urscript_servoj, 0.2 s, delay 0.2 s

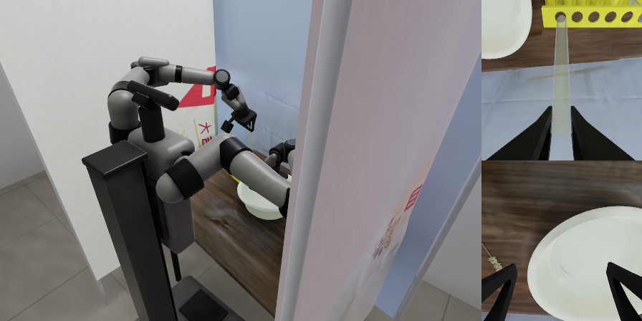R joints -16 82 -15 -142 -21 -47 -85, 307 -193 167, 0 -2 -100, 4 100 -2, 89. L joints -87 40 -73 -97 -46 -44 -48, 479 43 285, 41 -11 -90, 26 97 0, 18. Camera -433 -666 909, 63 53 -56, 64 -77 0
servoj([-0.2861, 1.4394, -0.2641, -2.4828, -0.3687, -0.8119, -1.4892]) # right
rq_move(3) # right
servoj([-1.5270, 0.7058, -1.2780, -1.6938, -0.8113, -0.7597, -0.8291]) # left
rq_move(205) # left

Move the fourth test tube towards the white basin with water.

servoj([-1.5131, 0.6895, -1.2806, -1.6842, -0.8267, -0.7546, -0.8290]) # left
rq_move(218) # left
